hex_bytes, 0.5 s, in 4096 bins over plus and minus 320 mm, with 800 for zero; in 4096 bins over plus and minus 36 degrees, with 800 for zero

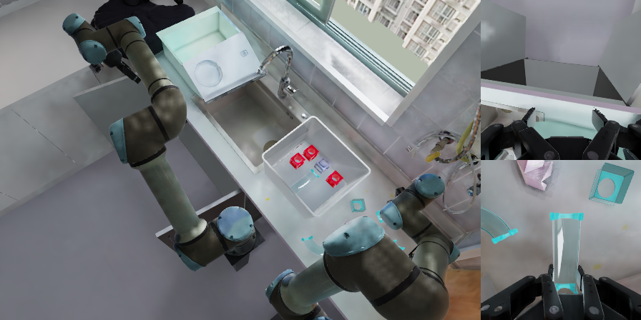R 623 1154 326, 20 98 4, -25 1 97, 38. L -450 1030 874, 37 93 6, -63 20 75, 88. Camera 1928, 0 91 42, 100 0 0

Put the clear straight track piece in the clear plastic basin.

B2DA0231A8B26D94F7FEB800800800800800800000
